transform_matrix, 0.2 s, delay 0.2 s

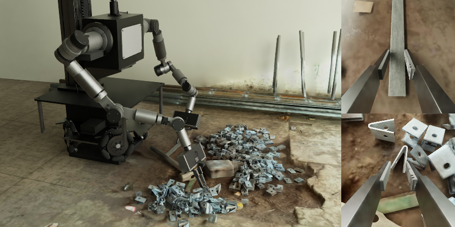R 517 -188 7, 44 -8 -89, -19 -98 0, 24. L 272 205 15, -6 -63 -77, -100 9 -1, 24. Camera 906 -1674 910, -32 88 -34, 94 35 0
right matrix: 0.877 -0.189 0.443 0.517 -0.170 -0.982 -0.082 -0.188 0.450 -0.003 -0.893 0.007; gripper: 0.024
left matrix: -0.076 -0.996 -0.056 0.272 -0.768 0.094 -0.634 0.205 0.636 -0.005 -0.771 0.015; gripper: 0.024

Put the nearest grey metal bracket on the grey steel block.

right matrix: 0.877 -0.187 0.442 0.517 -0.168 -0.982 -0.082 -0.188 0.449 -0.002 -0.893 0.007; gripper: 0.000
left matrix: -0.074 -0.996 -0.059 0.273 -0.766 0.095 -0.636 0.212 0.639 -0.002 -0.769 0.015; gripper: 0.040
